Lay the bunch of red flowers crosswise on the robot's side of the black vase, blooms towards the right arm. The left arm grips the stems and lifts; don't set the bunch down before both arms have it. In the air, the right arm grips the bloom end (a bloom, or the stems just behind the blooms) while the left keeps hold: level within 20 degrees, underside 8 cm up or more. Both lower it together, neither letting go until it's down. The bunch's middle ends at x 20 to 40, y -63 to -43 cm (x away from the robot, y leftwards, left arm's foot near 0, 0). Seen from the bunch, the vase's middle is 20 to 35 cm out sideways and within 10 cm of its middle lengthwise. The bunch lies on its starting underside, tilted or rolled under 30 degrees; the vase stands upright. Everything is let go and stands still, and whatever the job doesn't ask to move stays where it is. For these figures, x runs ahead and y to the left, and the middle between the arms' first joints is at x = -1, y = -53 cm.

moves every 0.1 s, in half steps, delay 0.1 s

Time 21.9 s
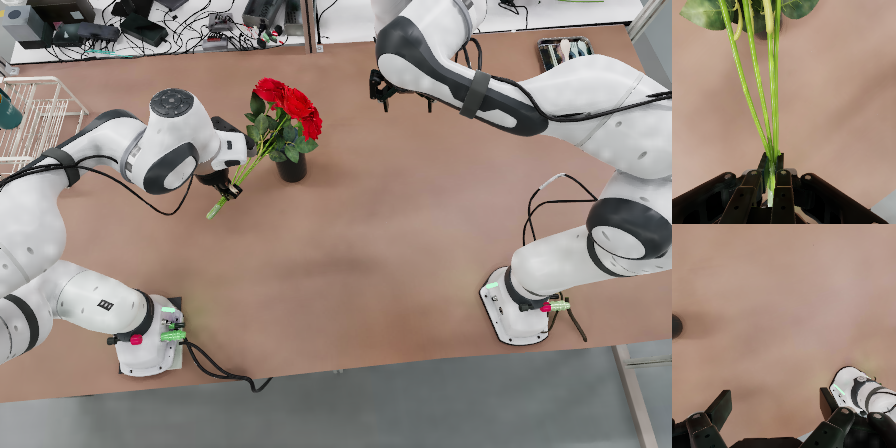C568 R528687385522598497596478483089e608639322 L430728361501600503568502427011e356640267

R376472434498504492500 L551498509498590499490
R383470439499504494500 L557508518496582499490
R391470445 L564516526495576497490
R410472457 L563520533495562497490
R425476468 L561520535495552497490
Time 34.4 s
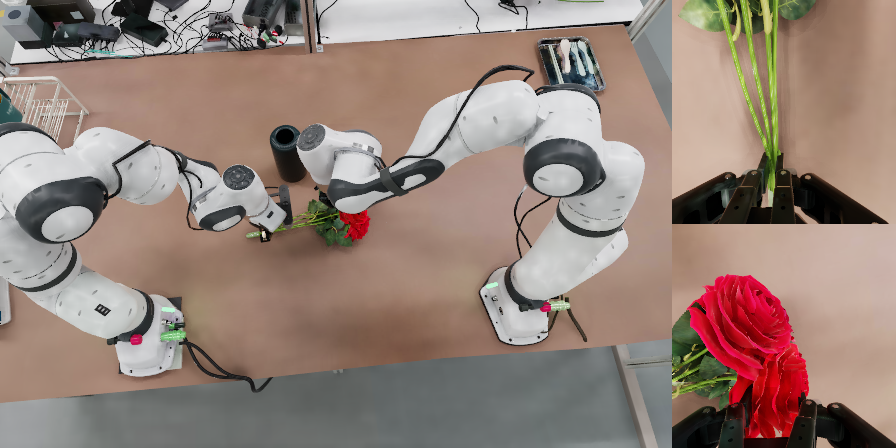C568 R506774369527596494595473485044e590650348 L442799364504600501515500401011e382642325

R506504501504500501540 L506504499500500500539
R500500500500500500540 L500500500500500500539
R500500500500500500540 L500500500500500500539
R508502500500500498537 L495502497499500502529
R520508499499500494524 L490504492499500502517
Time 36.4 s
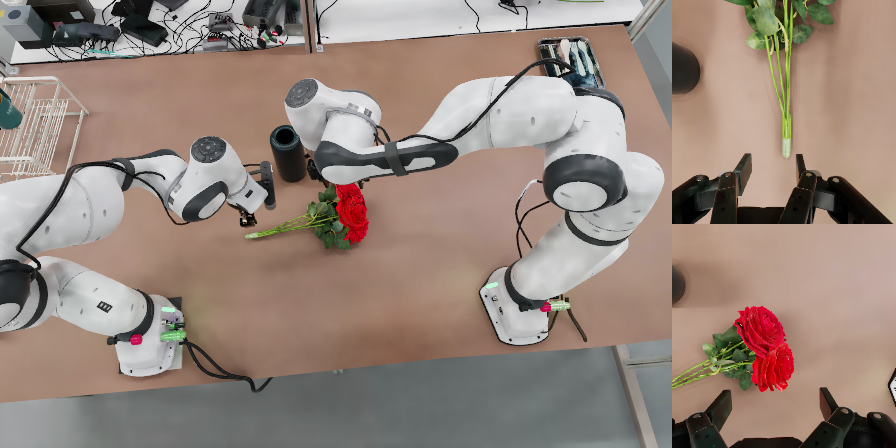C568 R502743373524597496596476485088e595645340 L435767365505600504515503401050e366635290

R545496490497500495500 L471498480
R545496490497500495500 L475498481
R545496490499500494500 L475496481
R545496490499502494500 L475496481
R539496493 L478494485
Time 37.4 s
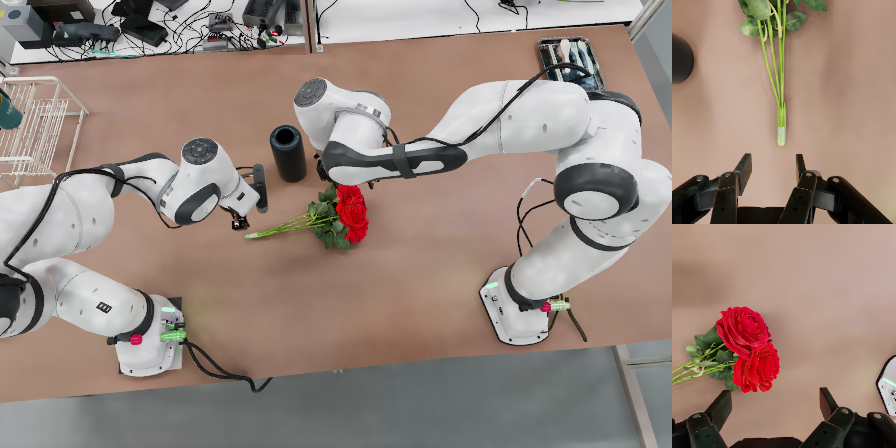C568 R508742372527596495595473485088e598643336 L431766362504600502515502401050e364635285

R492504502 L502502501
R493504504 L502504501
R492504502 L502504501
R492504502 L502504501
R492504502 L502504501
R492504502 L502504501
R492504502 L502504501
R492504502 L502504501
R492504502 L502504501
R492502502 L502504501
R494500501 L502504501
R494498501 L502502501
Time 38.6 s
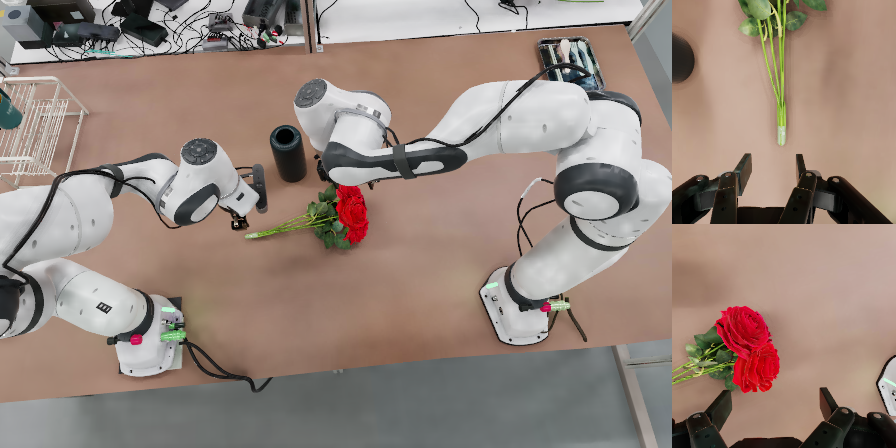C568 R508742372526596494595473485088e598643336 L431767362504600502515501401050e364635285

R496498501 L503502503
L503500503
L505498505
L505498505
L505498505
L503498505
L503498503
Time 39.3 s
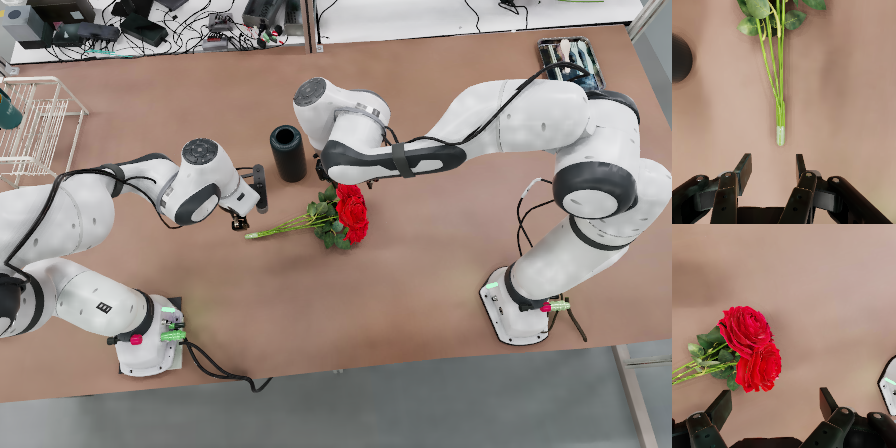C568 R507742372526596494595473485088e598643336 L431767362504600502515501401050e364635285

hold
hold
hold
hold
hold
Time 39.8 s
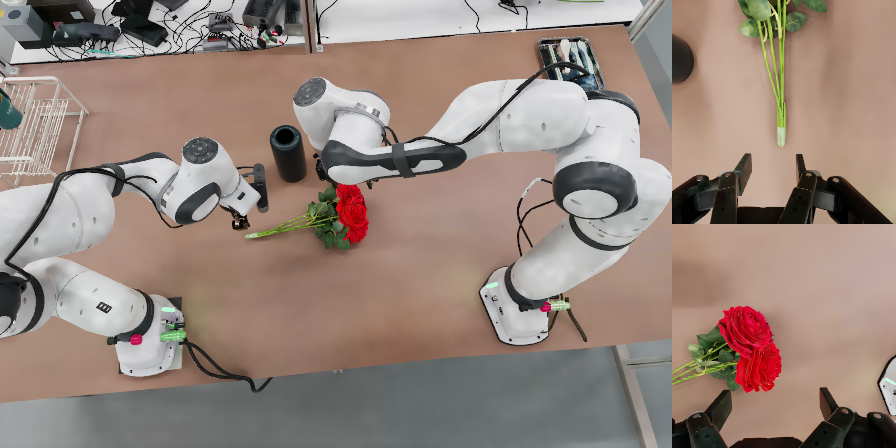C568 R507742372526596494595473485088e598643336 L431767362504600501515501401050e364635286

hold
hold
hold
hold
hold
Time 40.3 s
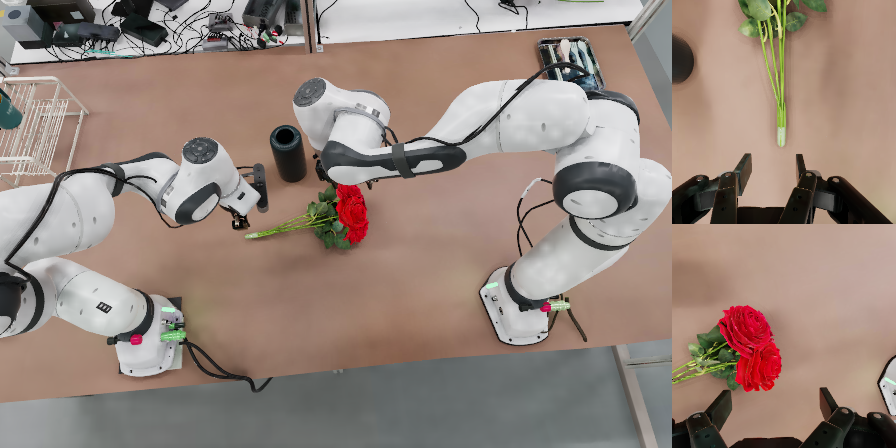C568 R507742372526596494595473485088e598643336 L431767362504600501515501401050e364635286

hold
hold
hold
hold
hold
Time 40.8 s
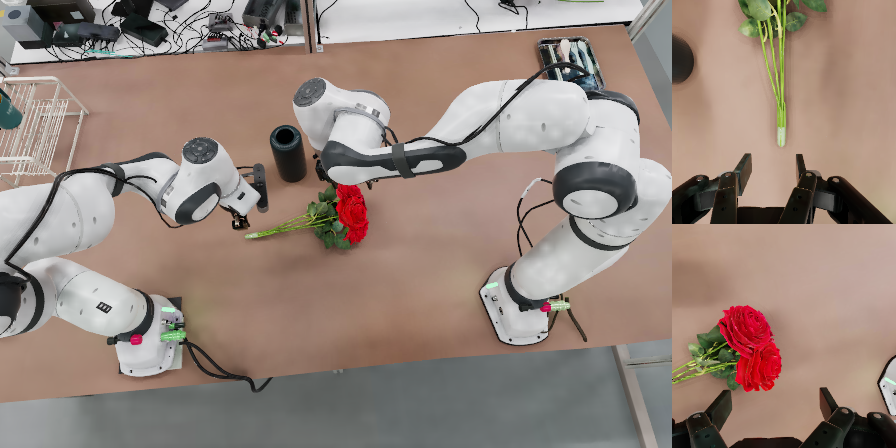C568 R507742372526596494595473485088e598643336 L431767362504600501515501401050e364635286

done
